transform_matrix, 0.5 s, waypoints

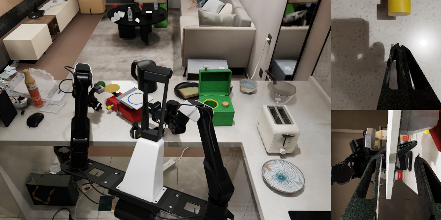R 333 151 143, 32 95 -1, 0 -1 -100, 28. L 297 426 74, 54 -19 -82, -34 -94 -1, 0. Camera -623 -373 1003, 71 31 -63, 39 -92 -1
right matrix: 0.949 -0.003 0.316 0.333 -0.316 -0.013 0.949 0.151 0.002 -1.000 -0.013 0.143; gripper: 0.028
left matrix: 0.769 -0.343 0.540 0.297 -0.284 -0.939 -0.192 0.426 0.573 -0.006 -0.819 0.074; gripper: 0.000

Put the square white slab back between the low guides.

right matrix: 0.945 0.008 0.327 0.328 -0.327 -0.001 0.945 0.136 0.007 -1.000 0.002 0.145; gripper: 0.030
left matrix: 0.772 -0.341 0.536 0.297 -0.280 -0.940 -0.194 0.426 0.570 0.000 -0.822 0.073
